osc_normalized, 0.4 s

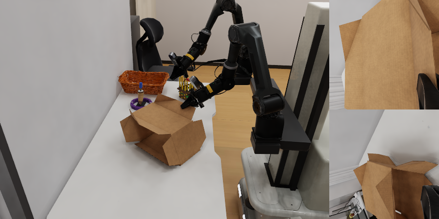R 374 -117 211, 58 59 -55, -39 -39 -83, 0. L 306 100 164, 83 19 -52, -37 -51 -78, 3. Camera 276 1183 758, 9 -87 -49, -99 -11 0

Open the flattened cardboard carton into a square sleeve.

[0.000, 0.000, 0.000, 0.000, 0.000, 0.000, 1.00, 0.194, -0.150, 0.035, 0.000, 0.000, 0.000, 1.00]
